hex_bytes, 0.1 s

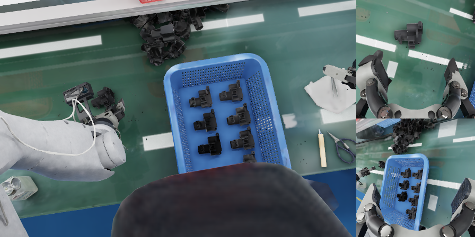R 359 687 256, -58 53 61, 80 52 30, 121. L -206 896 199, -14 79 60, 91 -13 39, 93. Camera 1007, 0 98 19, 100 0 0

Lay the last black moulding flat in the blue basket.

8008008008008008000008097F58C17EA8247EE3A5
